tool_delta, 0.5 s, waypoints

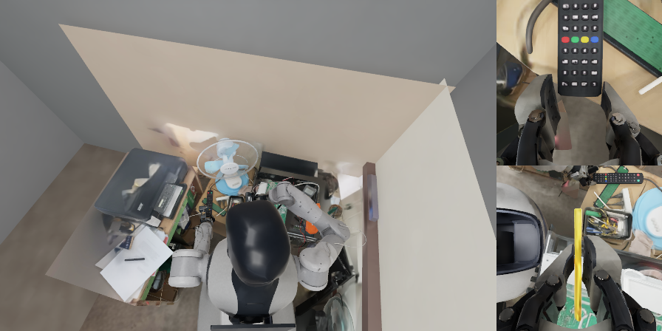R 16 1168 464, -70 72 3, -2 -6 100, 7. L -283 1571 538, -6 71 70, 100 0 8, 43. Camera 1399, 0 85 53, 100 0 0

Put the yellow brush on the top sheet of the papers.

R500500500500500500493 L499499501500500500520
